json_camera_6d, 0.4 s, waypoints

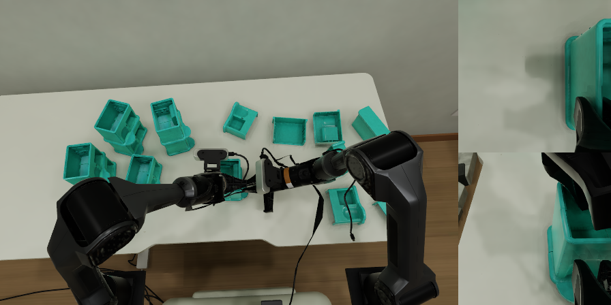R 51 99 820, -83 25 49, -2 -90 43, 12. L -32 85 818, 4 5 100, 100 -1 -4, 10. Camera 852, -4 -40 -91
{"right": {"position": [0.051, 0.099, 0.820], "rotation": [-0.550, -0.346, -0.760, -0.019, -0.905, 0.426], "gripper": 0.012}, "left": {"position": [-0.032, 0.085, 0.818], "rotation": [-0.008, -0.999, 0.054, 0.999, -0.010, -0.036], "gripper": 0.010}}

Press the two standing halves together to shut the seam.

{"right": {"position": [0.042, 0.091, 0.825], "rotation": [-0.557, -0.339, -0.758, -0.002, -0.912, 0.409], "gripper": 0.012}, "left": {"position": [-0.025, 0.085, 0.818], "rotation": [-0.012, -0.998, 0.055, 0.999, -0.013, -0.033], "gripper": 0.009}}
